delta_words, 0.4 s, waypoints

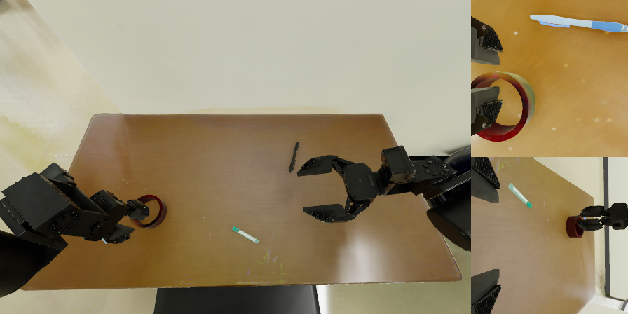R 162 445 124, -89 46 0, 0 0 100, 82. L -263 508 52, 3 100 -2, 56 0 83, 29. Camera 544, 1 89 45, 100 -1 0

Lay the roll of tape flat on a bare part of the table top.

R right 0 open 1 L left 10 up 53 near 1 tipaway 0 open 33
